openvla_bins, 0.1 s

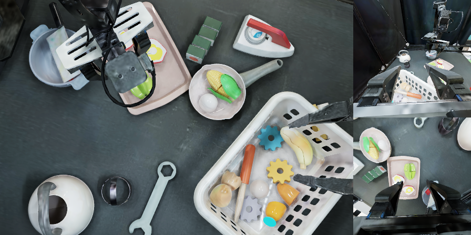R -98 -93 649, 14 36 92, -86 50 -7, 61. L 168 46 504, -100 2 10, 0 -98 22, 62. Camera 756, 0 -15 -99

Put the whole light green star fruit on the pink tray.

done
